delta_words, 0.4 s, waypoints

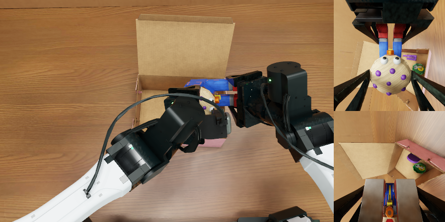R 157 667 297, -42 69 59, 15 70 -70, 66. L 70 643 255, 45 58 68, 15 70 -70, 77. Camera 902, 0 94 35, 100 0 0

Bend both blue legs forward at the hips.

R left 1 up 1 away 4 cw 1 tipright 1 close 41 L right 5 down 3 away 7 tipaway 1 ccw 2 tipleft 1 close 41
